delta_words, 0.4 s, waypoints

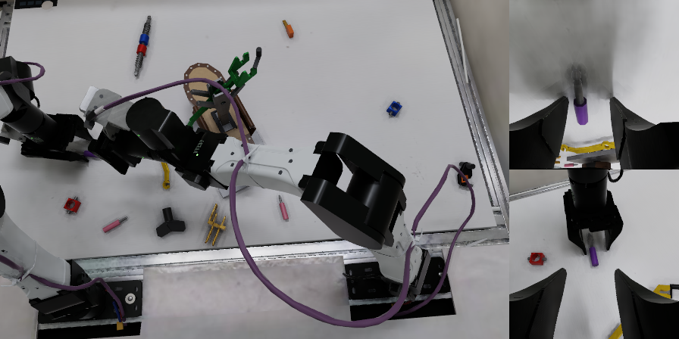R -290 654 291, -92 25 29, 30 0 95, 54. L -396 790 331, 4 100 3, 11 -3 99, 47. Camera 804, -1 94 33, 100 1 0

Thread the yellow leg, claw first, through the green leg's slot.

R up 1 tipaway 0 open 1 L right 3 up 1 near 7 tipnear 2 tipright 1 open 1
